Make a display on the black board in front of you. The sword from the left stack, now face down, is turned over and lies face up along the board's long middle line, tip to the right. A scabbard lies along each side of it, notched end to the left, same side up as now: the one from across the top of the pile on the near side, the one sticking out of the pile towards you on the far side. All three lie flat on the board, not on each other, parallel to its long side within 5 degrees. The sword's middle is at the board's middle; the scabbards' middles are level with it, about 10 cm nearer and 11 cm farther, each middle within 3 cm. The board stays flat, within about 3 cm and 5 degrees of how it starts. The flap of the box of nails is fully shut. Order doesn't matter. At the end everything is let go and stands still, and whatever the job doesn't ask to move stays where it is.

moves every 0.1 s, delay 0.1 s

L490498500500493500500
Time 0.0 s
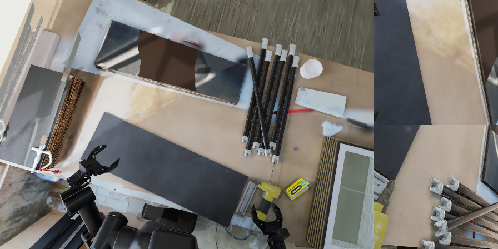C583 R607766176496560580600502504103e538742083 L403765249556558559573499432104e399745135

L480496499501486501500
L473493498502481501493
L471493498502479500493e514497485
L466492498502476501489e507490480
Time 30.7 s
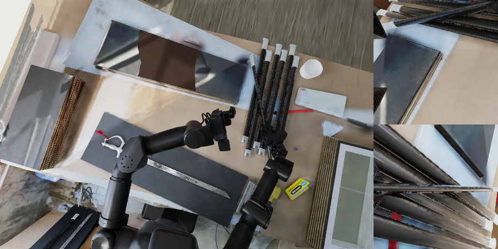C583 R627790289492558581599499511015e581724174 L554727297532584545408538494059e453682239

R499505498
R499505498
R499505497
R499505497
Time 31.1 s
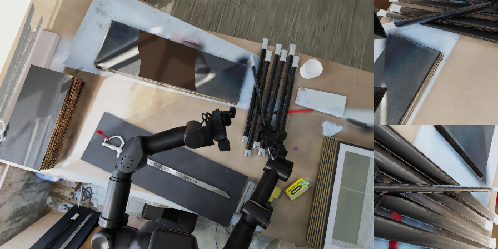C583 R627790289492558581599499511015e581724173 L554727297532583545408538494059e453681239

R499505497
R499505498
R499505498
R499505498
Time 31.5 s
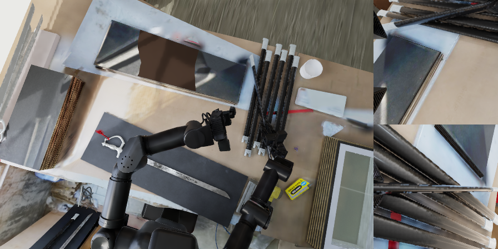C583 R627790289492558581599499511015e581724173 L554727297532583545408538494059e453681239

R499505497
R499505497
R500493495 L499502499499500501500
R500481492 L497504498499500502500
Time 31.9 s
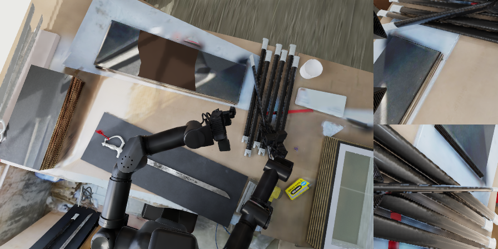C583 R627789289492558581599500510015e582725172 L554727297532584545408538494059e453681239

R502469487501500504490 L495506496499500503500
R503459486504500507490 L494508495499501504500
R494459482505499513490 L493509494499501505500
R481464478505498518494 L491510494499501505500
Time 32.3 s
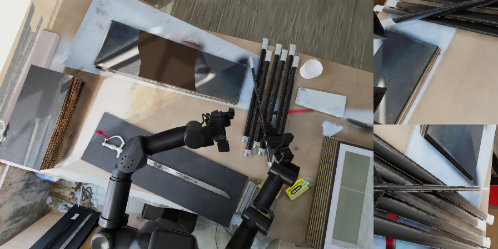C583 R626778284486556582599508511003e584730164 L552729295529585544406534494059e453681239

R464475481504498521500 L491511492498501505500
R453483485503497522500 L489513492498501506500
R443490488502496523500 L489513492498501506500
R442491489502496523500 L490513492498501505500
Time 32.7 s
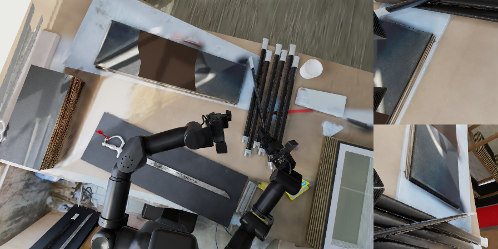C583 R610768277468545583592537516000e582736156 L548733293523588542404528495059e453682239

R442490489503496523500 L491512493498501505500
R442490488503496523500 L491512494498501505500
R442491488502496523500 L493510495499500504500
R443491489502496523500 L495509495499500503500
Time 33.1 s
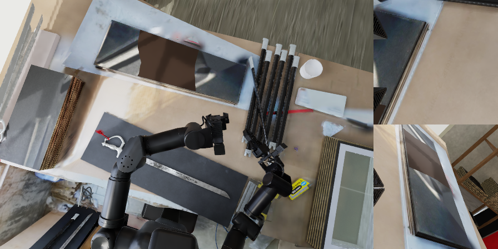C583 R586764273450529582574564523000e574743153 L545736291518590540402521495059e452682239

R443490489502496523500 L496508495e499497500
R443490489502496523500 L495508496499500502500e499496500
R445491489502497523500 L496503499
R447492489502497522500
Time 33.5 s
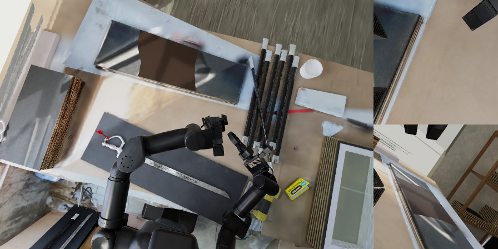C583 R563760269439508579548583529000e562750152 L543739289515591539402519495059e451682240

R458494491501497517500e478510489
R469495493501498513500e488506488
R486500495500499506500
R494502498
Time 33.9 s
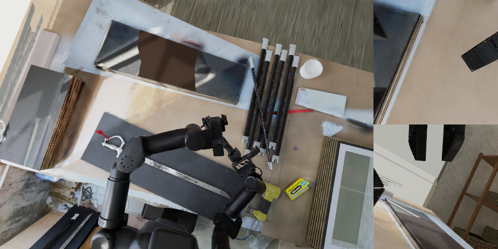C583 R547757267436492577527591532000e553754149 L543739289515591539402518495059e451682240

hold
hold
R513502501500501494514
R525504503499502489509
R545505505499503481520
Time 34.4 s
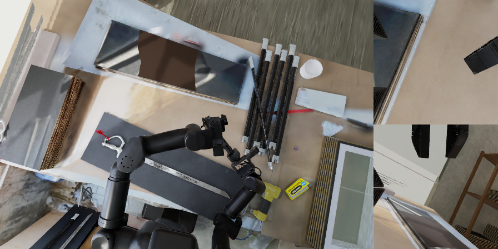C583 R549759266436496577531590531004e555753149 L543739289515591539402518495059e451682240

R555506506499503476515e547483495
R562507507498504473524e549479495
R562510507497504472518
R561510509498503472521
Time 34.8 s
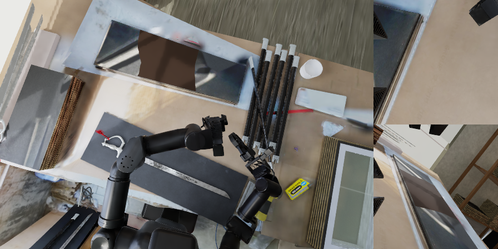C583 R571763268443519580560576525027e570748147 L543739289515591539402518495059e451682240

R561510511498503473514
R560512513498503473513
R559512514498503473508
R558513515498503474505
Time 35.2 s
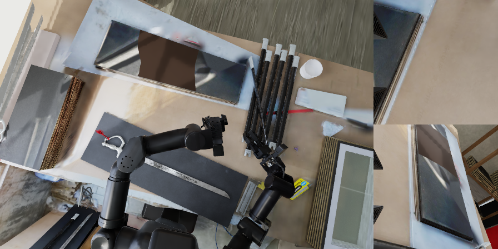C583 R596769272459541581586548519046e582739149 L543739289515591539402518495059e451682240

R558514516498503474500
R555514517498503476500
R552513516498503477500
R539509513499503482500
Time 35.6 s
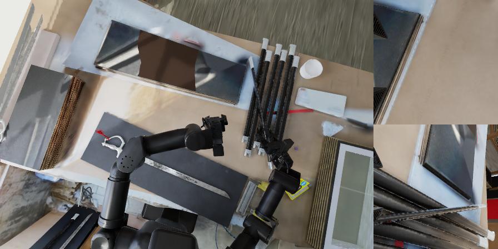C583 R619776278480556581598515514049e587732154 L543739289515591539402518495059e451682240

R528505509499502488500
R514502505499501494500
R504498503
R499498502
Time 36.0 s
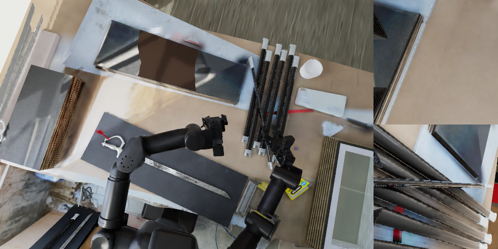C583 R629779281491559580599500511049e587729159 L543739289515591539402518495059e451682240

R499498501
R499498501
R500498501
R500499501
hold
R497506505501500500493
R494513509501500500493
R492518509500499500489
R493516509500499500492
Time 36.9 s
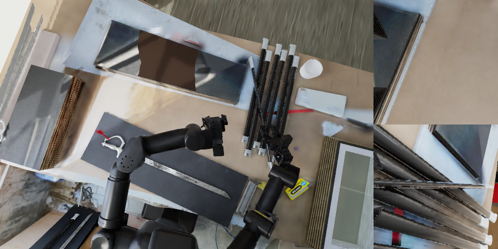C583 R628782283491559580599500511044e586729161 L543739289515591539402518495059e451682240

R496514507500500500492
R497513506500500500495
R499507503500500500463
R500501502500500500465
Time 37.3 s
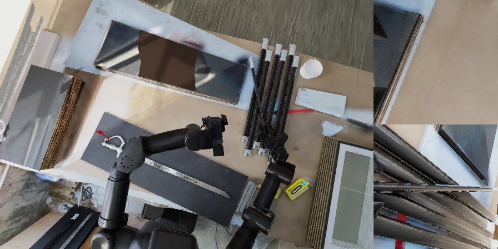C583 R626788285491559580599500511031e584728165 L543739289515591539402518495059e451682240

R501498501500500500474
R500498501500500500486
R500498501501500500486
R500499501501500500486
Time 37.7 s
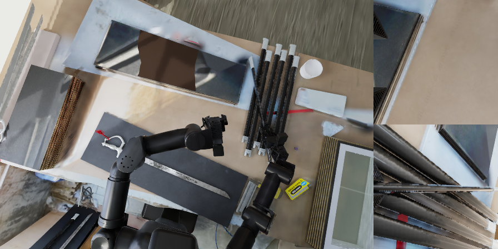C583 R626788285491559580599500511015e584728166 L543739289515591539402518495059e451682240

hold
R500498501
R501498492
R502497484
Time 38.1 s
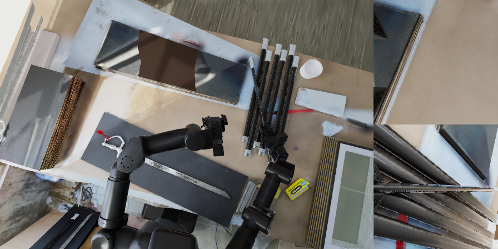C583 R626789285491559580599500511015e584729164 L543739289515591539402518495059e451682240

R505498476
R506498474
R505498475
R504497477
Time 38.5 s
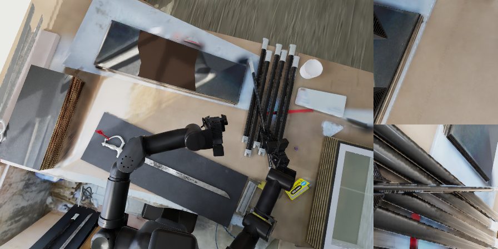C583 R627788276491559580599500511015e586733155 L543739289515591539402518495059e451682240

R503497487500500500536
R502498496500500500536
R501498500500500500531
R501498500501500500514
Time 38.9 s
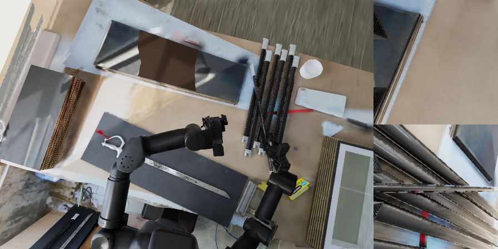C583 R628788272491559580599500511041e587734150 L543739289515591539402518495059e451682240

R501498500
R501498500
R500499500
hold
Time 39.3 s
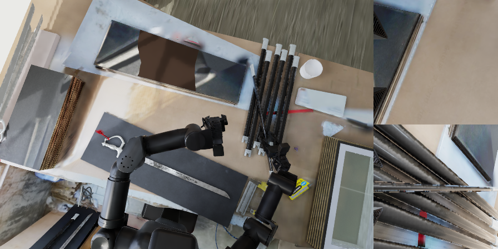C583 R628788272491559580599500511049e587734150 L543739289515591539402518495059e451682240

R506495501
R513492502
R517491503
R516493503
R514495503
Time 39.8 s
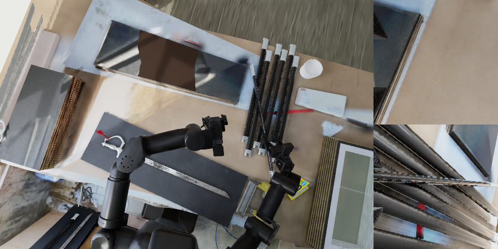C583 R632786272490559581599501511049e588732152 L543739289515591539402518495059e451682240

R514495503
R512495505
R511495506
R498497516
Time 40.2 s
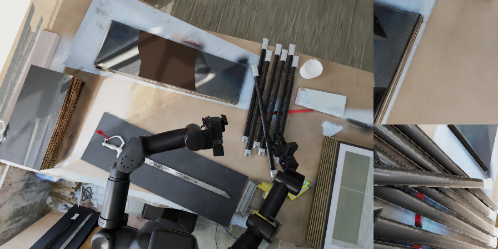C583 R637785273491559580599500511049e589728157 L543739289515591539402518495059e451682240

R487499525
R481499528500499500495
R484499526500500500495
R491497516
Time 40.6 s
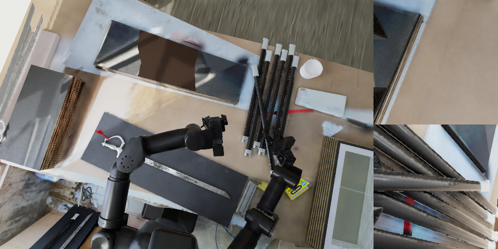C583 R633786281491559580599500511048e587726164 L543739289515591539402518495059e451682240

R495497507
hold
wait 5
R499506502
R497513504
